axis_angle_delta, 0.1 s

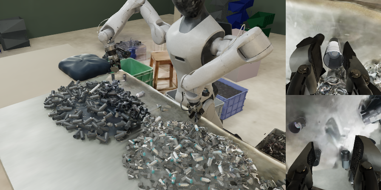R 240 -438 121, -13 28 -95, 91 42 0, 50. L 188 216 38, -34 -3 -94, -11 99 1, 23. Camera 1087 793 761, -57 -65 -49, -75 66 0

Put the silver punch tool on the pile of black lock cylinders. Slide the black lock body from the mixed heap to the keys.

right position: -1.6 -1.1 -1.0; rotation: 0.07 0.08 0.99 9.1; gripper: 5.1
left position: 0.5 -3.6 0.0; rotation: -0.87 -0.11 -0.48 0.6; gripper: 0.0
